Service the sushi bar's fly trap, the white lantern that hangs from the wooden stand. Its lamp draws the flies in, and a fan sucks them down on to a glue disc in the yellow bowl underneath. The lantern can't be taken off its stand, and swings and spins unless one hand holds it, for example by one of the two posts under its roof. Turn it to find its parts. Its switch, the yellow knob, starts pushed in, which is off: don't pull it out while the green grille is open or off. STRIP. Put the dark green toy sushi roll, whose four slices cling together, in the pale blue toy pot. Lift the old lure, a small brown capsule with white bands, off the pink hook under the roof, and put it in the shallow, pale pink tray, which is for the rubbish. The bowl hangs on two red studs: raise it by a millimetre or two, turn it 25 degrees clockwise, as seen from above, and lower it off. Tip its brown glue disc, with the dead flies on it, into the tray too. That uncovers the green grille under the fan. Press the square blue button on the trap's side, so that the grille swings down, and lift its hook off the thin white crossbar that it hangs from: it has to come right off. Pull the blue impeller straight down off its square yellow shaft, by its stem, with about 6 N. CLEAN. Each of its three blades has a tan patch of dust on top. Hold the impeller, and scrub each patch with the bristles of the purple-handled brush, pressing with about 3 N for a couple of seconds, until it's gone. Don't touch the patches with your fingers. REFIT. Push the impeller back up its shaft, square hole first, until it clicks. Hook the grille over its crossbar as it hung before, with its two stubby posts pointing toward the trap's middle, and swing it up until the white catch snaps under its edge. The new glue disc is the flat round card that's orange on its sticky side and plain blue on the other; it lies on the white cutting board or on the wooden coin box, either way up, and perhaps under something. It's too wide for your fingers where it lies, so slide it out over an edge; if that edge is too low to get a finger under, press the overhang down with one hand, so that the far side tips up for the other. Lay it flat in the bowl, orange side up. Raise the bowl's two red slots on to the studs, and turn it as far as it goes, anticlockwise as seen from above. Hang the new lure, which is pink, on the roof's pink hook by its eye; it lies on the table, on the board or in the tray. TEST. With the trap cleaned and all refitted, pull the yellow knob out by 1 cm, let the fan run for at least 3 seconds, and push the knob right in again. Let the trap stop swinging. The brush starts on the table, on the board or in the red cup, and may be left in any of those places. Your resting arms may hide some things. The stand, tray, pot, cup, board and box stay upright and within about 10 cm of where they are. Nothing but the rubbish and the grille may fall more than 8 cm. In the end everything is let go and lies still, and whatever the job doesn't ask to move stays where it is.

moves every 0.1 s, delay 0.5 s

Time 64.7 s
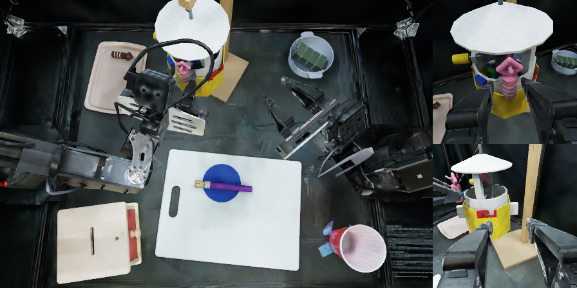C576 R527613307435501576576499565040 L486616314528526592596500471033

R462496511499507501500 L498498492
R460496512500508501500 L497497488
R464496519500506501500 L493493476
R468496525500505501500 L490489467
R481495521500503501500 L492489473
R491494512 L489494482500505498500
